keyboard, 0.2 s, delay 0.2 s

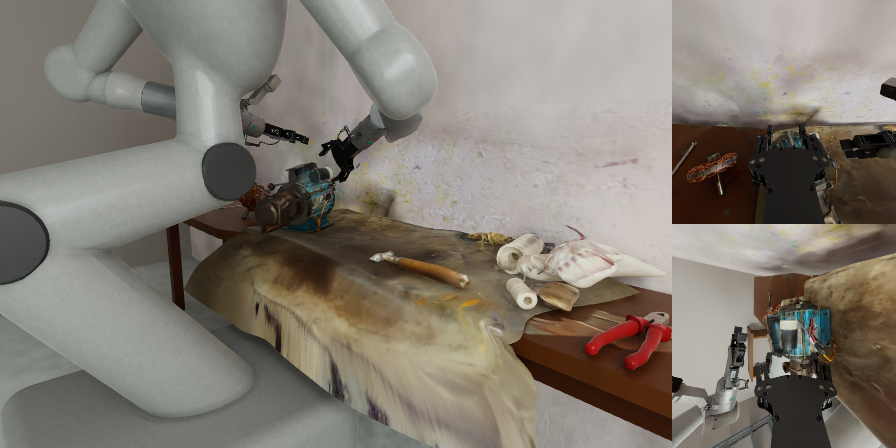R -14 97 1152, -52 51 69, 44 85 -29, 69. L -108 34 1249, 66 26 70, 72 4 -70, 47. Camera 283, 0 21 98, 100 0 0

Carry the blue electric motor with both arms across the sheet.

L> a7 f12 s15 k3 q2 j2 x1
